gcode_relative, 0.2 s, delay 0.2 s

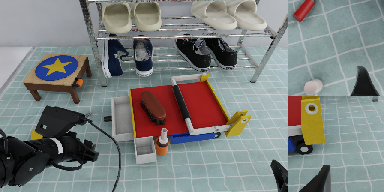R 170 -301 129, 93 -2 -38, -3 -100 -2, 100. L 260 213 80, 55 -17 -82, -33 -94 -2, 42. Camera 6 48 538, 69 0 -72, -1 -100 -1

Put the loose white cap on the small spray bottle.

T2 G91 G1 X-2.9 Y15.4 Z-2.5 A0.6 B3.2 C4.1 S42.5
